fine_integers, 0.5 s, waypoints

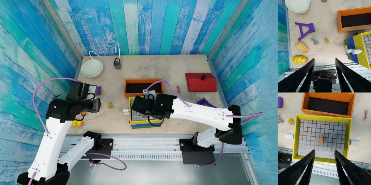R 157 -16 207, 43 9 -90, 17 -99 -2, 45. L 174 274 237, 47 -5 -88, -10 -100 0, 51. Camera -108 22 852, 49 3 -87, 1 -100 -2
15745,-1597,20692,-29958,-2504,-6991,4460,17365,27397,23721,30143,-1462,7655,5117

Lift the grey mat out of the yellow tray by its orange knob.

15513,90,20963,-29996,-1114,-8120,4452,17342,27413,23702,30153,-1460,7645,5010
